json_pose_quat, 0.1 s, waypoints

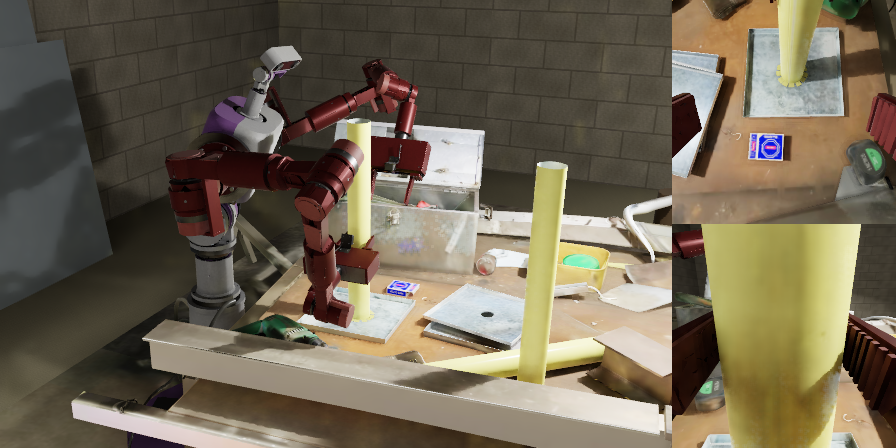R 410 -117 213, 26 95 15, 97 -26 -1, 58. L 472 33 277, -15 -54 -83, -96 27 0, 92. Base. Head -12 49. Camera 578 -1889 904, -12 93 -34, 99 13 0
{"right": {"position": [0.410, -0.117, 0.213], "rotation": [0.463, -0.520, -0.394, -0.599], "gripper": 0.058}, "left": {"position": [0.472, 0.033, 0.277], "rotation": [0.235, 0.576, -0.763, 0.176], "gripper": 0.092}, "base": [0.000, 0.000, 0.000], "head": [-0.218, 0.848]}

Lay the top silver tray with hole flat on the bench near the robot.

{"right": {"position": [0.410, -0.117, 0.211], "rotation": [0.461, -0.521, -0.400, -0.596], "gripper": 0.092}, "left": {"position": [0.473, 0.034, 0.277], "rotation": [0.231, 0.576, -0.764, 0.175]}, "head": [-0.214, 0.846]}
